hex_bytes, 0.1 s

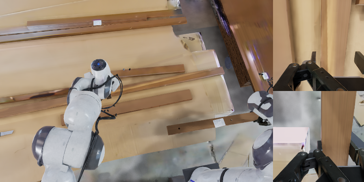R 641 1154 292, -3 100 0, 17 1 -99, 49. L -169 1217 465, 0 100 0, -21 0 98, 70. Camera 1260, 0 93 36, 100 0 0

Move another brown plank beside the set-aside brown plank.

8078047FB80A806801E6C800800800800800800364
